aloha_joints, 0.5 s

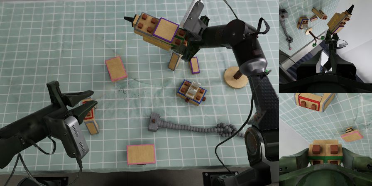R joints 5 99 -90 35 57 -74, 435 -151 236, 46 51 -73, -86 46 -22, 63. L joints -25 48 -55 -38 44 87, 203 100 336, 58 -71 -40, 70 20 68, 20. Camera 3 -12 856, 38 -1 -93, -3 -100 0
[-0.430, 0.838, -0.968, -0.657, 0.764, 1.521, 0.20, 0.094, 1.731, -1.577, 0.612, 0.988, -1.283, 0.63]

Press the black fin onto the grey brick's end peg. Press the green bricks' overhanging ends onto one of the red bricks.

[-0.427, 0.825, -0.981, -0.670, 0.784, 1.545, 0.20, 0.038, 1.994, -1.808, 0.589, 1.034, -1.131, 0.21]
